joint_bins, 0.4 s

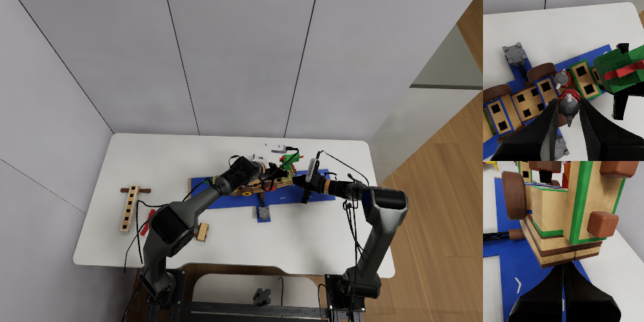R joints -5 121 -52 -83 -60 10, 389 -145 87, 37 84 -41, 93 -30 23, 0. L joints -42 112 -90 -2 39 -29, 369 -51 203, 41 -41 -82, -30 -90 30, 22. Camera -82 42 1089, 48 1 -88, 2 -100 0

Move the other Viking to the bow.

128 128 128 128 128 128 0 127 130 130 129 124 127 22
